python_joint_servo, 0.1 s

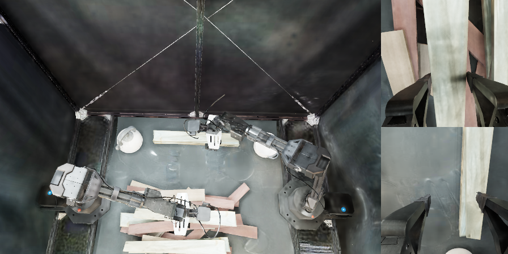R joints -34 18 -4 9 64 -37, 244 -50 136, -1 25 -97, 100 0 -2, 62. L joints -11 12 12 4 53 -11, -70 30 113, 1 -25 -97, -100 3 -1, 47. Camera -190 11 1251, 41 1 -91, 3 -100 0
right.servo_j([-0.594, 0.320, -0.062, 0.154, 1.115, -0.640])
right.gripper.move(0.062)
left.servo_j([-0.192, 0.217, 0.210, 0.077, 0.923, -0.193])
left.gripper.move(0.047)

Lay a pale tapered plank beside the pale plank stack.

right.servo_j([-0.569, 0.183, 0.077, 0.148, 1.101, -0.617])
right.gripper.move(0.063)
left.servo_j([-0.141, 0.167, 0.263, 0.065, 0.913, -0.142])
left.gripper.move(0.035)
